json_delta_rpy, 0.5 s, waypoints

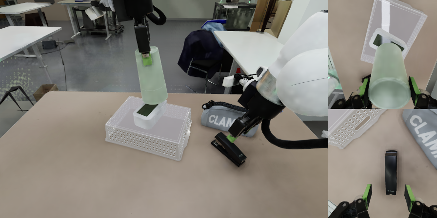R 379 -222 103, 13 20 -97, 57 -82 -9, 60. L 489 54 296, 0 -13 -99, 100 9 -1, 68. Camera 20 10 484, 78 -1 -62, 0 -100 2

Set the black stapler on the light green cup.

{"right": {"position": {"x": 1.2, "y": -1.7, "z": -16.9}, "rotation": {"roll": -4.8, "pitch": -0.4, "yaw": 1.4}}, "left": {"position": {"x": 1.4, "y": -2.2, "z": -1.2}, "rotation": {"roll": 6.9, "pitch": -0.2, "yaw": -3.8}, "grip": 0.33}}
